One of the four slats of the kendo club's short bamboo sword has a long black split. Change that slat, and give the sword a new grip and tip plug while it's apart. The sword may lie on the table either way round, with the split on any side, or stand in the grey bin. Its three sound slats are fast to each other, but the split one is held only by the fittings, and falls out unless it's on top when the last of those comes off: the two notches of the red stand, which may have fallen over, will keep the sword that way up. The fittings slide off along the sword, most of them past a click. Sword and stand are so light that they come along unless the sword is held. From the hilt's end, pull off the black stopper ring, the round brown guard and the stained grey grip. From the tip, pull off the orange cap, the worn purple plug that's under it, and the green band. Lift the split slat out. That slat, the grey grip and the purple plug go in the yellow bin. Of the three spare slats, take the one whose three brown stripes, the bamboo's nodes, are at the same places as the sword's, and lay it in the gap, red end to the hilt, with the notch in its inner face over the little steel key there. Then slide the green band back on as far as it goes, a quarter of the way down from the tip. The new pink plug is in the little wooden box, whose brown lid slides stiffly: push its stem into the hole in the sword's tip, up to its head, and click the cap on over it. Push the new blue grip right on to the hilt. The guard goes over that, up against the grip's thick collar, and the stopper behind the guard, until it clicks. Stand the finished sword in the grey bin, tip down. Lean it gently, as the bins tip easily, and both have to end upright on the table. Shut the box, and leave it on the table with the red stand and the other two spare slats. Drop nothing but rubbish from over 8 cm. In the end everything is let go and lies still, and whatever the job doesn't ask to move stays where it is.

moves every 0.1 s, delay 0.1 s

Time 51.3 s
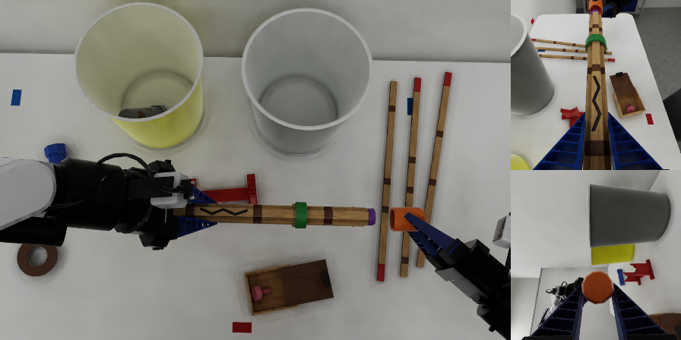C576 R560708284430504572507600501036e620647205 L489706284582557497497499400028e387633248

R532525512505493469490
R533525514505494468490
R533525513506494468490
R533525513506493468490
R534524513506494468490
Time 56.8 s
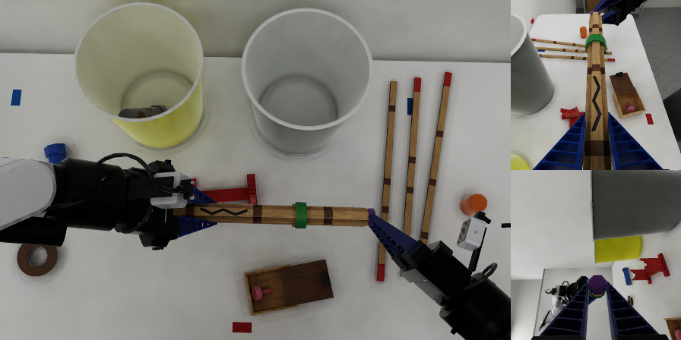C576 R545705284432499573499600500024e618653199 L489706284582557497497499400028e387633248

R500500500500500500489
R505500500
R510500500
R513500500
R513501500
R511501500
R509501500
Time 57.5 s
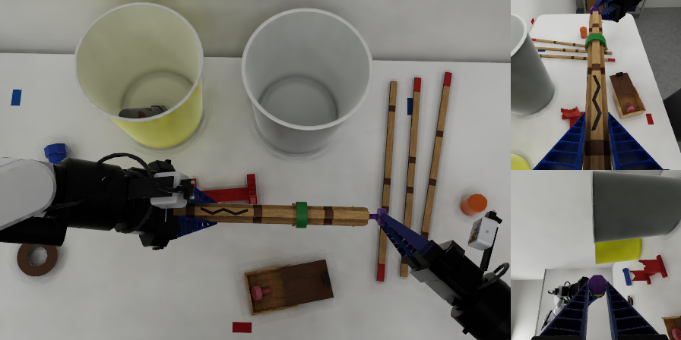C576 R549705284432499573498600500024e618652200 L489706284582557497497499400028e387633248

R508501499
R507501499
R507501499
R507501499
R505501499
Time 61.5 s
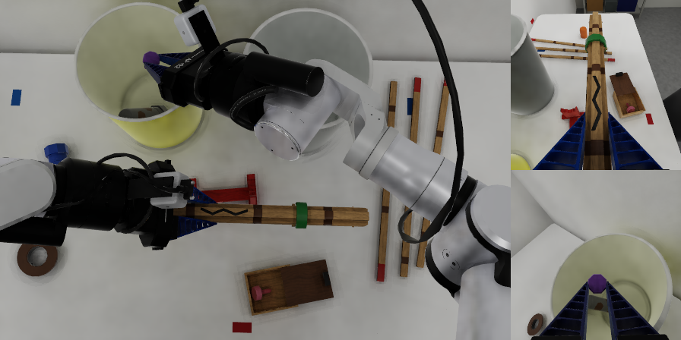C576 R461696343422541548562538568025e565654268 L489706284582557497497499400028e387633248

R498500499
R498500499
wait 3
R500500500500500500523
R500500500500500500523
R500500500500500500516
hold
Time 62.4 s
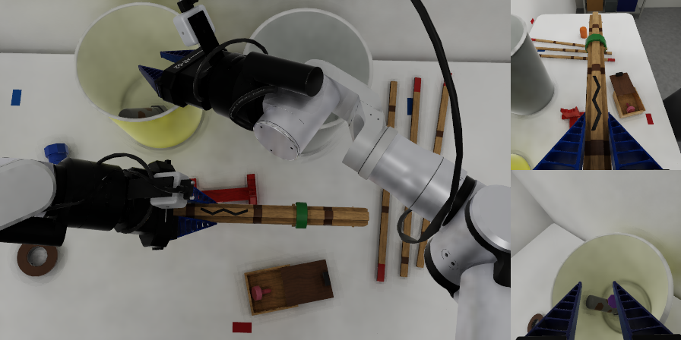C576 R461696343422541548562539568045e565655268 L489706284582557497497499400028e387633248

hold
hold
hold
R511492494
R523483489
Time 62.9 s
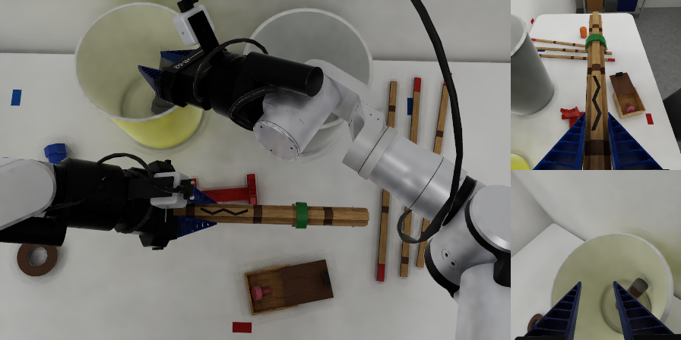C576 R462695343422541547562539568046e567655267 L489706284582557497497499400028e387633248

R532482474500502506515
R533484459501502511515
R534489446500502514509
R534486445501503515500
R536487443501503516500
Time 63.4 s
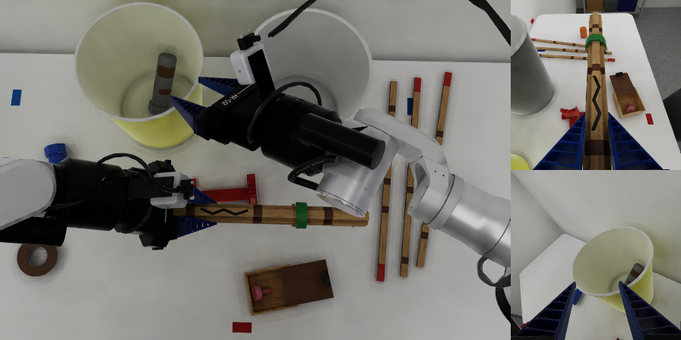C576 R478687326419529552559547566061e590660253 L489706284582557497497499400028e387633248

R536487444500503516500
R537488445500504516500
R537488446501504516500
R538489446500504516500
R538489446500504515500
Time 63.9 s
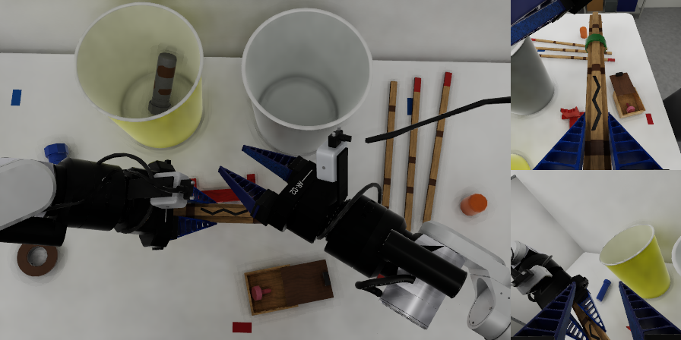C576 R496680298418503557547561564061e608669219 L489706284582557497497499400028e387633248

R538491446499504515500
R538493446498504516500
R540509456489504518500
R541525466480504521500
R536542485473504518500
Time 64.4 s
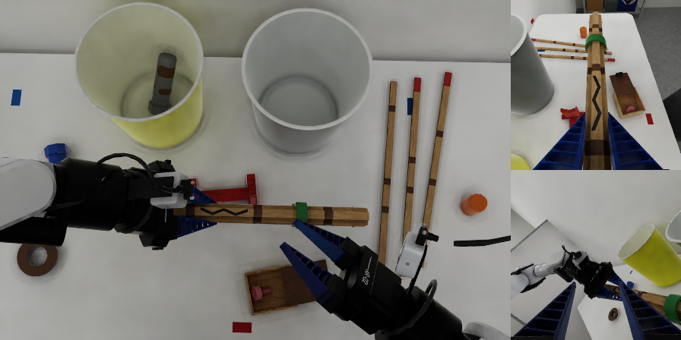C576 R515678273425482564529578555061e616656194 L489706284582557497497499400028e387633248

R528550499469502516500
R523551509469501516500
R520552513469501515500
R499535524480501509500
R480518532490501504500
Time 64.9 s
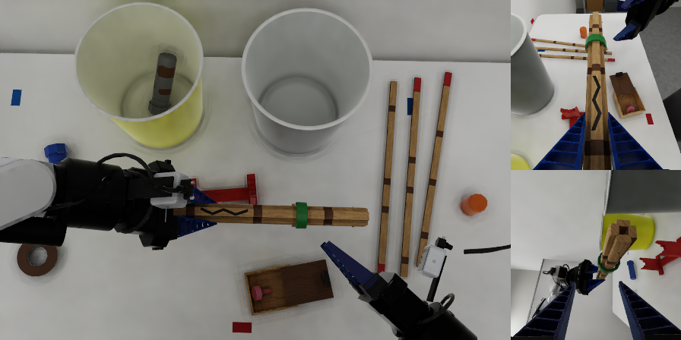C576 R527702275432497573502600506061e616657196 L489706284582557497497499400028e387633248

R474504529496500503500
R479500523
R489499513
R497498505
hold
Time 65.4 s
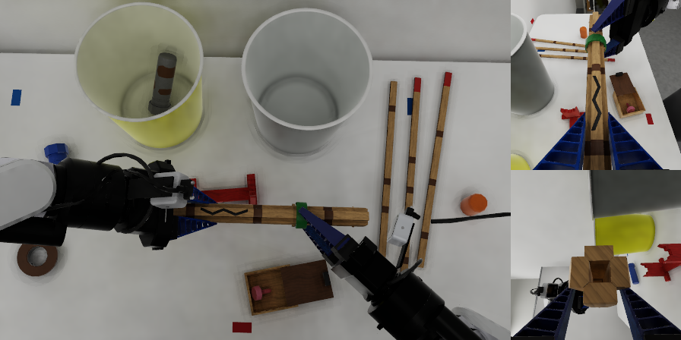C576 R518705285432499573498600500061e612666201 L489706284582557497497499400028e387633248

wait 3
R499499500
R499499499501501501500
R499500499501501501466
R500501500500500500466
R500501500500500500479
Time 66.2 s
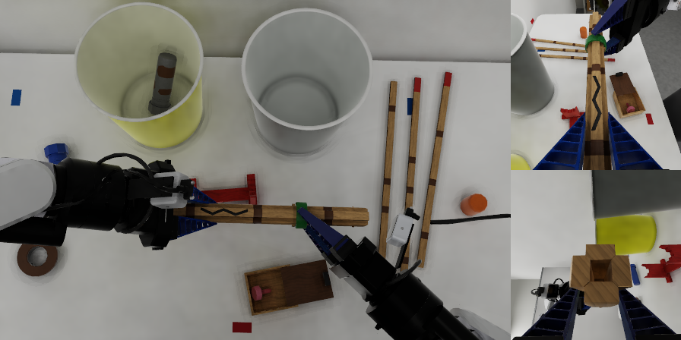C576 R518704286432498574497600501044e611667201 L489706284582557497497499400028e387633248

R500500500500500500489
R500500499500500500489
R500500499500500500489
R505500500
R511500500
R524501500
R533501500
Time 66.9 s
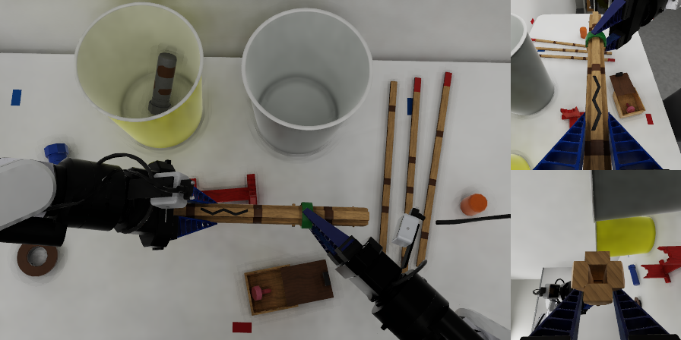C576 R522704285432497574497600501039e613665201 L489706284582557497497499400028e387633248

R528502500
R528502500
R530502499
R529503500
R516502499
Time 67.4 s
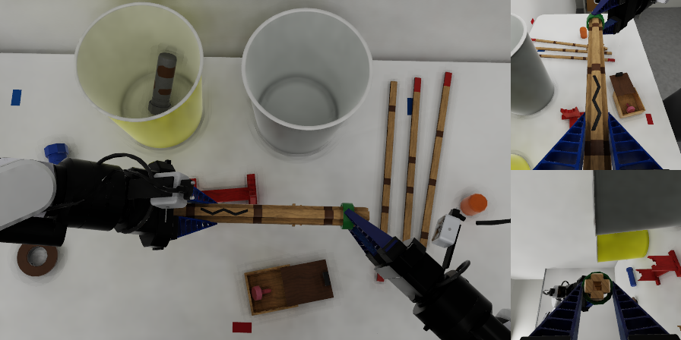C576 R537704285432497574497600501039e617656202 L489706284582557497497499400028e387633248

R514502500
R515502500
R516502500
R512501499
R510501499
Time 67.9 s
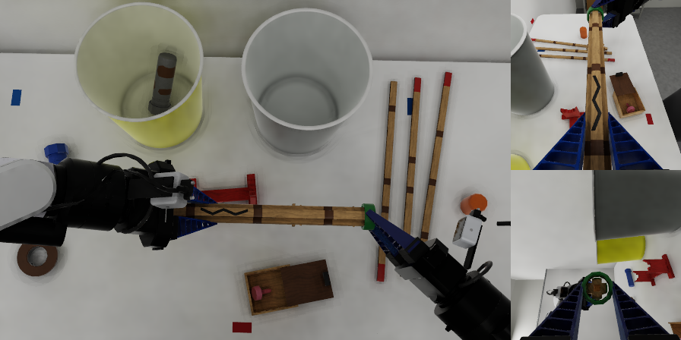C576 R544704285432497574497600501039e618653203 L489706284582557497497499400028e387633248

R508501500
R507502500
R507501500
R507501500
R507501500
